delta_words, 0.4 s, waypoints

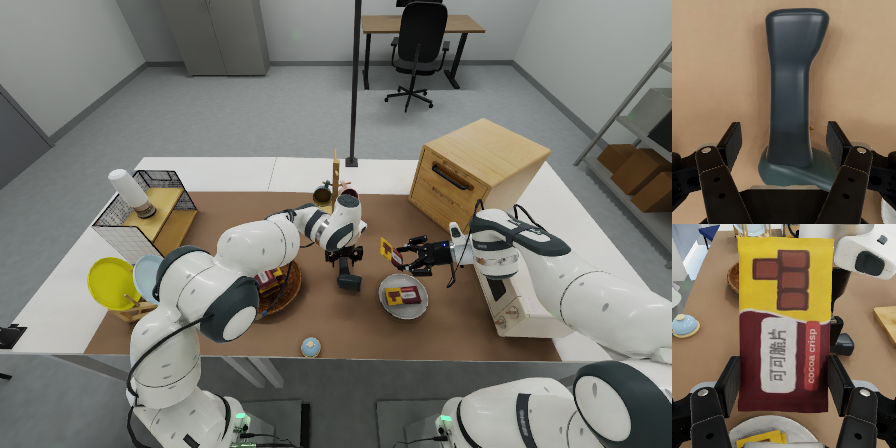R 201 755 496, -91 41 11, 13 0 99, 66. L 19 916 575, -4 100 -3, 100 4 6, 73. Camera 964, -1 76 65, 100 1 0

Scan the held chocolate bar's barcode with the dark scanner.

R near 1 tipaway 0 close 40 L right 5 down 39 away 1 tipaway 1 tipright 1 close 40
